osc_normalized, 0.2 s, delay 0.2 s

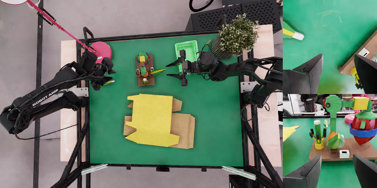R 150 -48 87, -2 98 -22, 100 2 -2, 40. L 140 249 84, 10 -51 -85, 65 -62 45, 39. Camera 0 1 854, 4 12 -99, -2 -99 -12

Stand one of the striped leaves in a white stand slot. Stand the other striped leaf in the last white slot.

[0.000, 0.000, 0.000, 0.000, 0.000, 0.000, -0.04, -0.024, 0.071, 0.002, 0.056, 0.106, 0.180, -0.03]
